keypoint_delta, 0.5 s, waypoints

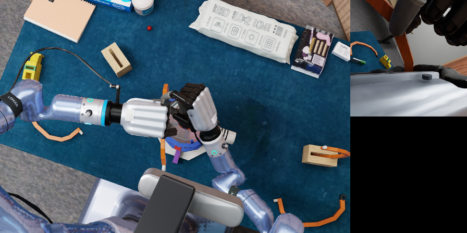R -29 999 206, -98 14 15, -4 -85 52, 12, tips -22 89 130, -27 120 130, -29 84 76, -47 87 73, -63 88 64. L -30 979 146, 29 95 -10, 91 -31 -29, 11, tips 31 93 129, 37 124 129, 36 85 76, 53 87 71, 71 91 66. Camera 1363, 0 99 17, 100 0 0

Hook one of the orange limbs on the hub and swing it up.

R499500500500490505501510493 L499500500518495495484506506t501493503i500504501
